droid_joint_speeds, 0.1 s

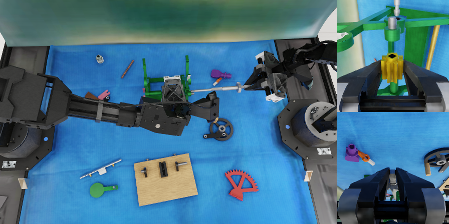R joints -57 -23 64 43 41 90, 136 -274 86, -2 51 -86, -100 -4 0, 8. L joints -4 34 -11 46 78 -22, 113 -19 102, 72 3 -70, -69 -4 -72, 27. Camera -207 3 771, 36 -1 -93, -3 -100 0

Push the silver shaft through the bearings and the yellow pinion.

[0.03, 0.05, 0.00, 0.03, -0.03, 0.06, 1.00, 0.03, -0.05, 0.14, 0.02, -0.08, -0.04, 0.77]
